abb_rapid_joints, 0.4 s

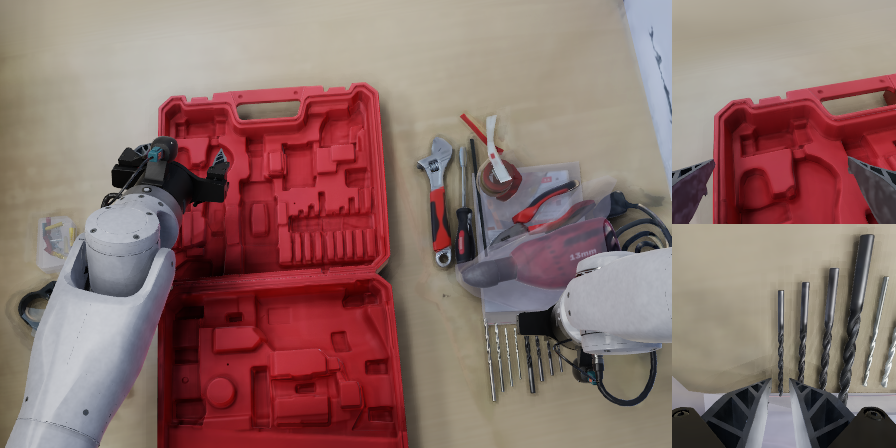R joints 21 -48 -85 -104 -30 -3 15, 326 -333 15, 15 -3 -99, 16 99 0, 10. L joints 56 -70 -49 -64 -39 28 5, 635 101 76, 76 -27 -59, -33 -94 0, 82. Camera 110 4 1101, 36 -7 -93, -19 -98 0
T_ROB_R: MoveAbsJ [20.7,-48.3,-84.5,-103.9,-30.4,-2.7,15.2], vmax, fine, tool0;
T_ROB_R: g_MoveTo 10.3;
T_ROB_L: MoveAbsJ [55.7,-69.7,-49.1,-63.7,-39.1,28.3,4.6], vmax, fine, tool0;
T_ROB_L: g_MoveTo 82.0;

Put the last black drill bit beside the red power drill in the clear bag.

T_ROB_R: MoveAbsJ [23.1,-48.1,-85.4,-105.3,-30.3,-3.4,15.6], vmax, fine, tool0;
T_ROB_R: g_MoveTo 7.6;
T_ROB_L: g_MoveTo 82.4;
